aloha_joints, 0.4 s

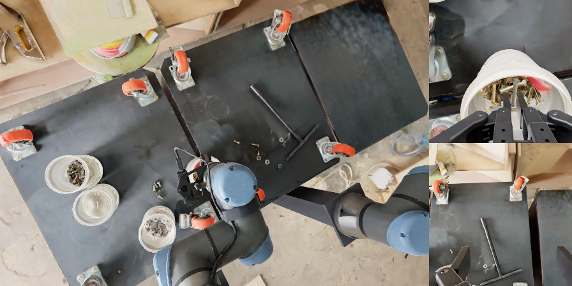R joints -72 -53 -112 -76 82 16, 370 -339 561, 50 2 -86, -1 -100 -3, 88. L joints -95 -98 -139 -33 90 -85, 359 116 122, 0 0 -100, 98 -18 0, 10. Camera 456 212 829, -3 -23 -97, -43 -87 22
[-1.658, -1.711, -2.429, -0.574, 1.574, -1.488, 0.11, -1.262, -0.925, -1.948, -1.331, 1.438, 0.274, 1.00]

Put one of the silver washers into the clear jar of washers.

[-1.681, -1.545, -2.346, -0.827, 1.575, -1.510, 0.28, -1.262, -0.925, -1.948, -1.331, 1.438, 0.274, 1.00]
